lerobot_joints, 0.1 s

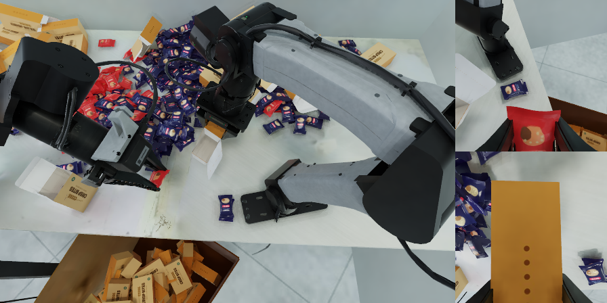R joints 29 64 55 -71 -14 66, 151 -268 149, 3 30 -96, -57 -78 -26, 40. L joints -77 121 116 -44 32 28, 34 -154 228, -39 -66 -64, -88 48 4, 29. Camera -121 -246 599, 43 -7 -90, -18 -98 -1
{"right_j1.pos": 29.3, "right_j2.pos": 64.4, "right_j3.pos": 55.3, "right_j4.pos": -71.2, "right_j5.pos": -14.1, "right_j6.pos": 65.9, "right_grip.pos": 41, "left_j1.pos": -77.2, "left_j2.pos": 120.8, "left_j3.pos": 116.5, "left_j4.pos": -44.2, "left_j5.pos": 31.6, "left_j6.pos": 28.0, "left_grip.pos": 29}

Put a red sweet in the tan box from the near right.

{"right_j1.pos": 35.3, "right_j2.pos": 68.7, "right_j3.pos": 55.2, "right_j4.pos": -69.0, "right_j5.pos": -22.0, "right_j6.pos": 67.9, "right_grip.pos": 39, "left_j1.pos": -77.8, "left_j2.pos": 121.4, "left_j3.pos": 116.2, "left_j4.pos": -41.1, "left_j5.pos": 31.8, "left_j6.pos": 28.4, "left_grip.pos": 18}
